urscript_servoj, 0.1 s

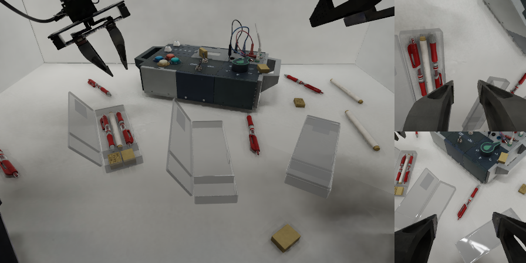R joints 30 -53 63 3 33 2, 211 -163 255, 60 41 -69, 49 -87 -9, 68. L joints -6 13 21 -25 54 -14, 375 181 135, 2 -34 -94, 37 -87 33, 27. Camera -104 13 312, 81 0 -59, -1 -100 0
servoj([0.5246, -0.9337, 1.1075, 0.0461, 0.5841, 0.0338]) # right
rq_move(0) # right
servoj([-0.1035, 0.2265, 0.3731, -0.4282, 0.9389, -0.2409]) # left
rq_move(155) # left

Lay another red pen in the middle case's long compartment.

servoj([-0.0746, 0.3068, 0.2633, -0.3565, 0.9719, -0.3118]) # left
rq_move(152) # left
